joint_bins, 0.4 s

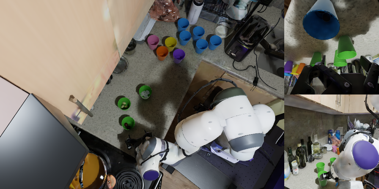R joints 22 13 27 -139 -68 130 138, 398 283 133, 51 -36 -78, 57 82 0, 87. Camera 285 389 1424, 17 -22 -96, -79 -61 0

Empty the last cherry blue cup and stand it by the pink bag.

141 123 138 113 126 121 146 255
